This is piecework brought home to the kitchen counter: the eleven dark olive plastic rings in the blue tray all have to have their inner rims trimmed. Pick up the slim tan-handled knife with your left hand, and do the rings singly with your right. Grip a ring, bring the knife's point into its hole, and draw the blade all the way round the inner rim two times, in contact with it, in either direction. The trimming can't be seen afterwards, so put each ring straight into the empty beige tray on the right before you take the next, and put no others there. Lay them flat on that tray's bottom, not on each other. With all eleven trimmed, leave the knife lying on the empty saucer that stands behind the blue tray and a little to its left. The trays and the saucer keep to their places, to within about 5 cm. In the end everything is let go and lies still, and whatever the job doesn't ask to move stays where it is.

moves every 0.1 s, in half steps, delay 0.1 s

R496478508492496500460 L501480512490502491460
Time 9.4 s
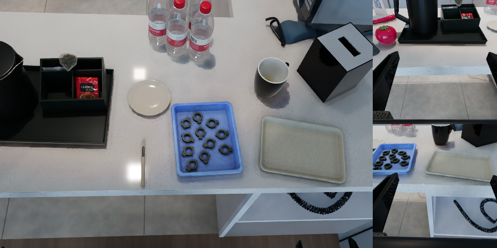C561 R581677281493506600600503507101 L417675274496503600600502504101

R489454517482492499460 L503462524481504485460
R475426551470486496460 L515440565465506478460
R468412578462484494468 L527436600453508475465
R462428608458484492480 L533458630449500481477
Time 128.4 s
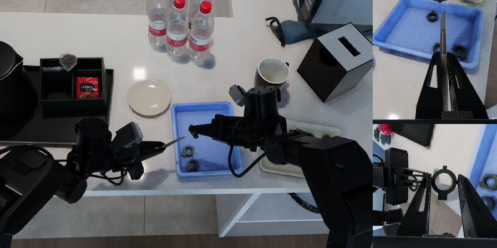C561 R517690346418550529557579523028 L501697338588531536538501407008

L502498504
L502498504
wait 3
L510496505
L520496509
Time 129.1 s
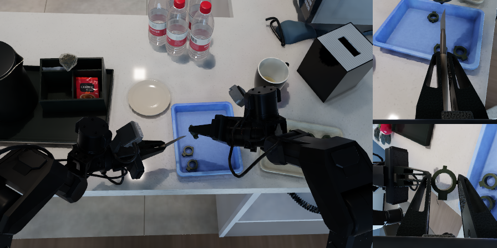C561 R517690346418550529557579524028 L501697339588531537538500408008

L527492512
L529490512
L522488499
L515488485
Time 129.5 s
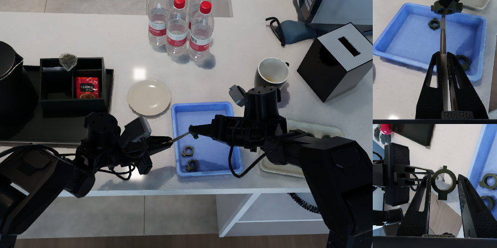C561 R517690346418550529557579524028 L506695340588531537538500408008

L511502485
L513512491
L506518504
L501520512
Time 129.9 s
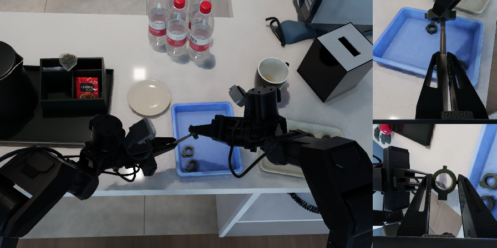C561 R517690345418550529557579523028 L508696340588530537539501408008

L495510520
L491504522
L485494519
L481488515
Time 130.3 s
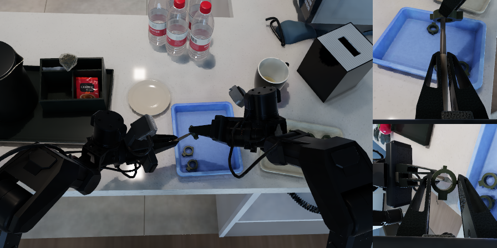C561 R517690346419550529557579524028 L508696342589530535536500407008

L480482507
L480478503
L486478491
L491478483
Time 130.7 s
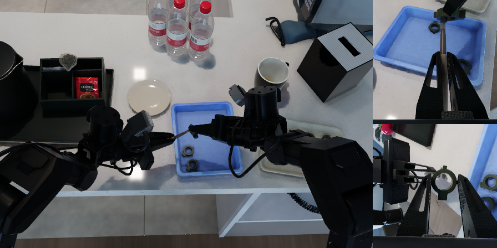C561 R517689346418549529556579524028 L506694342588532535537499407008

L497486478
L505490476
L511498481
L515508481
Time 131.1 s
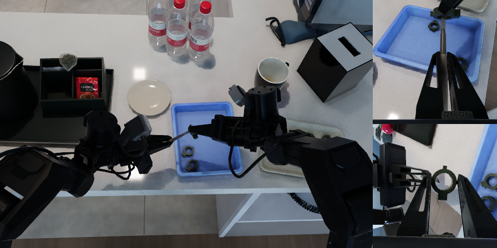C561 R517689345418549529556579524028 L505693339587532537539500408008

L515514489
L516522493
L512522503
L507524510
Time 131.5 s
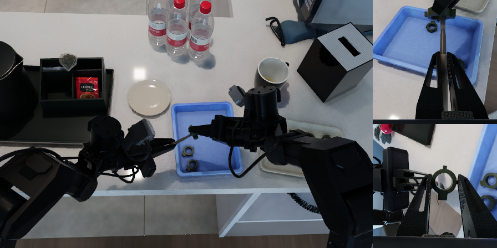C561 R517690345418550529557579524028 L507696339587531538539501408008

L503516518
R500496502 L495510522
R500496500 L489502519
L483494519
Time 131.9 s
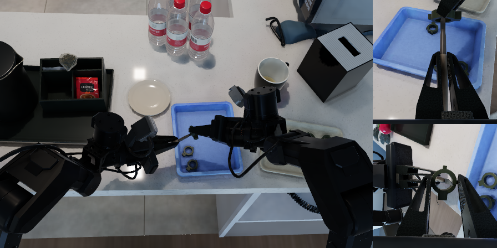C561 R517690345419550529557579523028 L508696342589530535537500407008

L481486513
L480480507
L482478499
L486476491
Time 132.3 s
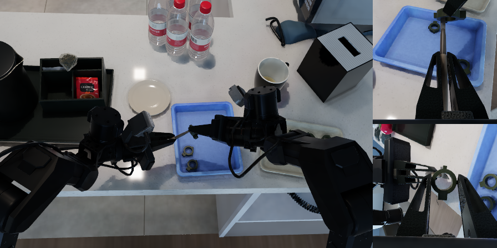C561 R517689346418549529556579525028 L506694342588531534537499407008

R500504500 L493480484
R500504500 L497486478
L505494476
L511500479
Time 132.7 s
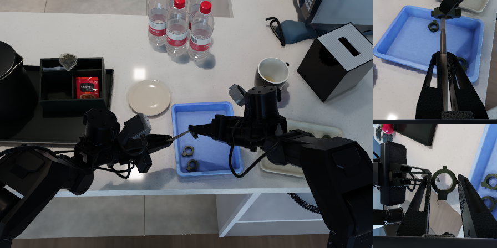C561 R517689345418549529556579524028 L505693340587532537539500408008

L515510483
L517516489
L516522497
L512524505
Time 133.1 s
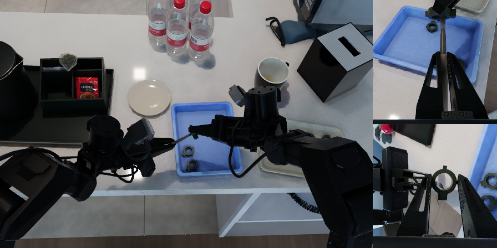C561 R517690345418550529557579524028 L507695339587531538540501408008

L505520512
R500496500 L501514518
R500496500 L493506522
R498496500 L487502521
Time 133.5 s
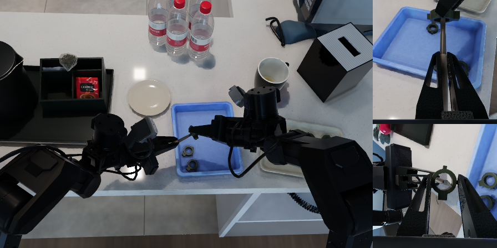C561 R517690346419550529557579523028 L508696341588530536537500407008

L483492517
L481486511
L488490495
L497494482
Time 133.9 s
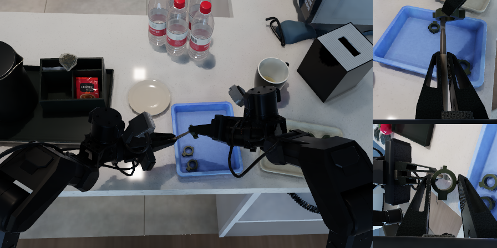C561 R517689346418550529556579524028 L506695342588531536538500407008

L501498482
L503496488
L500496496
hold
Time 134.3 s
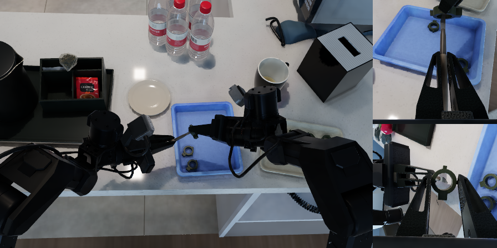C561 R517690346418550529556579524028 L506695341588531536538500407008

hold
hold
R524492507500502498490 L482506491
R549484515500502496490 L467514486
R597490513503512484490 L429520484
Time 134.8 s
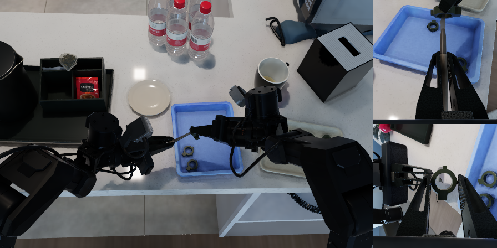C561 R520689346419552528558578523028 L504696339588531536538500407008

R630504505505518474490 L396520488
R645516492504522466490 L378510501
R647526484502526462490 L377498511
R647526480504526458490 L401492515
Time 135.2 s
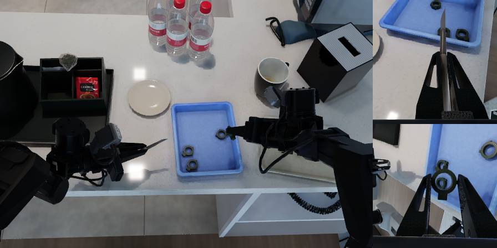C561 R547692346437567540577562518028 L484698337589531534536500407008

R647526480504526456490 L427494512
R645526480504528456490 L464498504
R645528478504528456490 L486500501
R645528478506526458490
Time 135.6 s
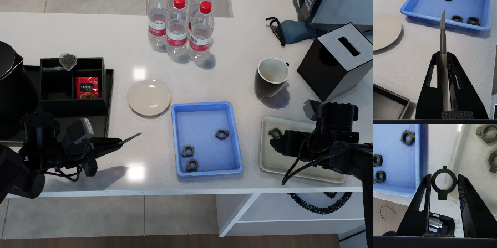C561 R576698342470580551594533504028 L475697339588531537539500408008

R645526478506526458490
R641538478504524462490
R633550479504522466490
R595572483501518478490
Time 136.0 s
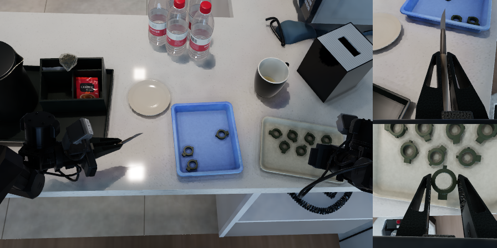C561 R604704339501581558599505490028 L475698339588531536538500408008

R555588485499512490490
R521570489496504496490
R509544490
R504516498
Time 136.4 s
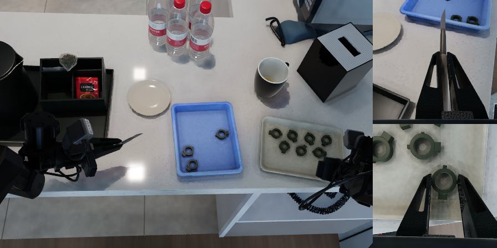C561 R610717337508582557599500485028 L475698339588531536538500408008

R504506498
R502502498
hold
hold
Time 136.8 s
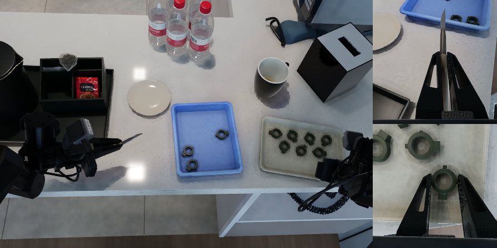C561 R611717337508581557599500485028 L475698339588531536538500408008

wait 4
R502488498500500500514
R502476498500500500511
R480442507500482500509
R459408522504462500500
R426422538508446500500
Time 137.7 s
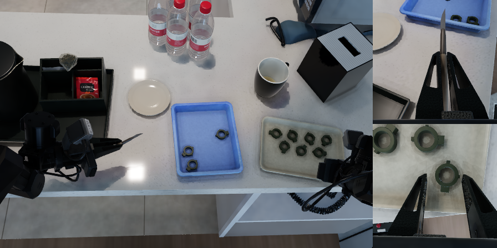C561 R607710336501583555600501498038 L475698339588531536538500408008

R400454543506438500500
R388488536500434500500
R392496534502432500500
R398496535502432502500
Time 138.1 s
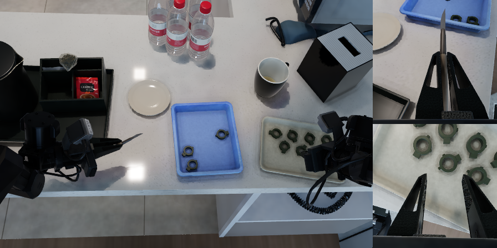C561 R588704343477582552591499542038 L475698339588531536538500408008

R402496533500434502500
R402496535500434502500
R400496535502434502500
R398496535502432500500
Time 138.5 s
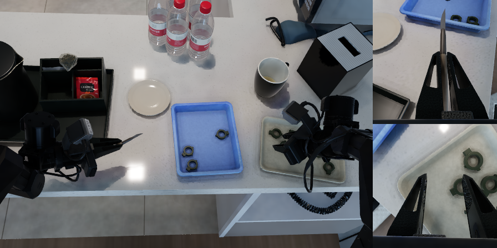C561 R569704349455582535562500579038 L475698339588531536538500408008

R394496534500432500500
R386502538500434502500
R380510542502436502500
R404524533500452502500
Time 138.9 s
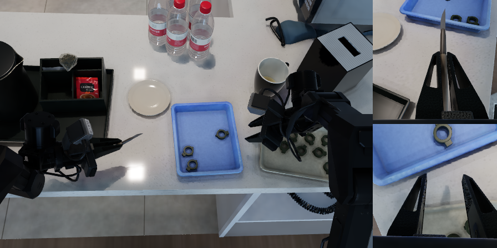C561 R549705355444582511519500598038 L475698339588531536538500408008

R429532524500468502500
R465520512500484502500
R486504505502494502500
R494494502
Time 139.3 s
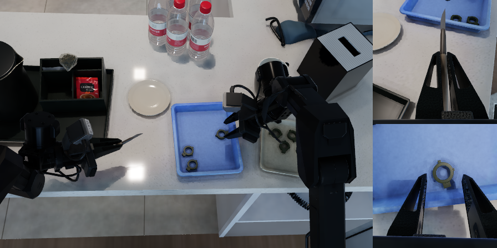C561 R541711357443582502506501600038 L475698339588531536538500408008

R496492502
R496494502
R494494500
R496496500
R496496502
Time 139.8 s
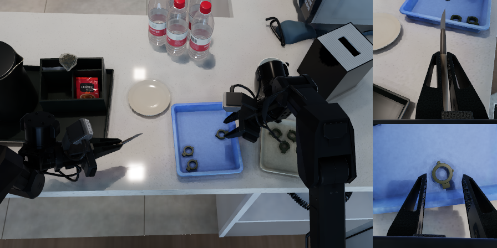C561 R540710357442582503505500600038 L475698339588531536538500408008

hold
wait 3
R494516498
R490532495
R492536494
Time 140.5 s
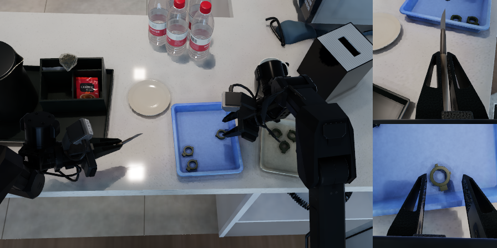C561 R539712358442581504504498600038 L475698339588531536538500408008

R496532494
R500524498
R502522498
R500514498
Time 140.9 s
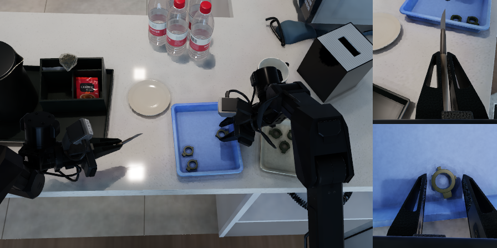C561 R538716357442581503504499600038 L475698339588531536538500408008

R502508498
R502504498
R502504498
R502504498
hold
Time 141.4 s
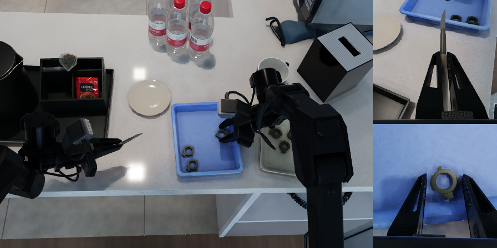C561 R538717357442581503504499600038 L475698339588531536538500408008

hold
R500502500500500498462
R500500500500500500462
R500500500500500500474
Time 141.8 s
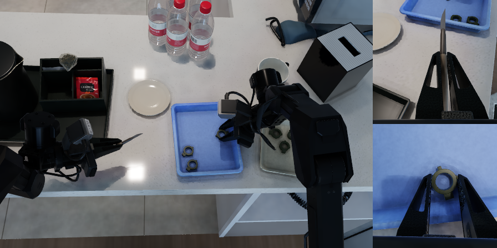C561 R539717357442582503504499600027 L475698339588531536538500408008

R500500500500500500474
R500500500500500500474
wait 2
R500472500
R500444500
R490424499485522511490
R480418497471544522490
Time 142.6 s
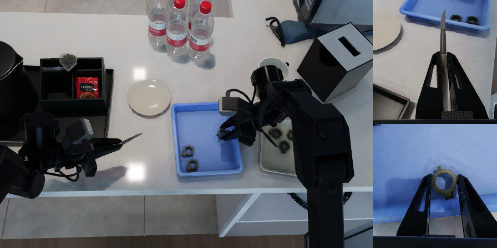C561 R538710356440580502511506599027 L475698339588531536538500408008

R477434489465552526490
R473448485464552528490
R469462478464550528490
R465470476465550526490
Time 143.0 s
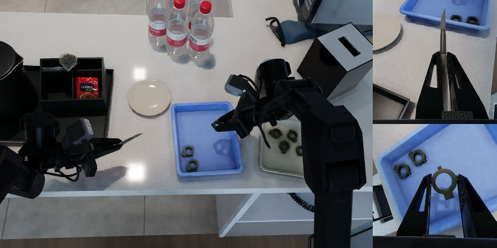C561 R532698355427568508543537582027 L475698339588531536538500408008

R459474472463548526490 L528500500
R458474470464548528490 L558500499
R456474468464548528490 L606498494
R452474463465548526490 L637498493
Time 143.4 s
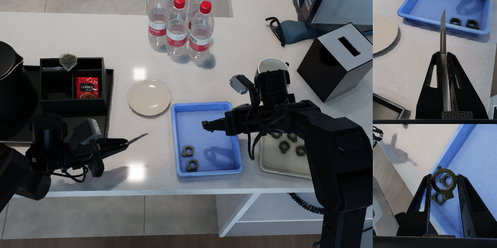C561 R524693351419556520558567546027 L484698339587532538540500408008

R458478468475536521490 L617498490
R464480470483524515490 L583500492
R481490483492512508490 L538502500
R492496492 L516502501
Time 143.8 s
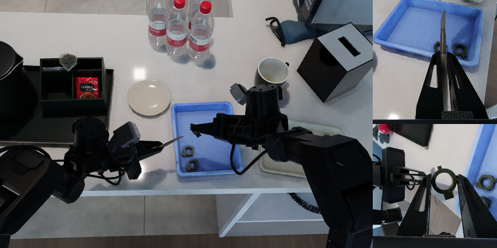C561 R517690346418550529556579524027 L500697338588531536538501407008

L504502502
L504500502
L504500502
L504500502
hold
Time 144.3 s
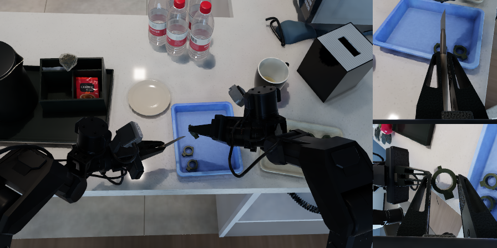C561 R517690345418550529556579524027 L501698338588531536538500407008

hold
hold
L510496505
L520492509
L527488512
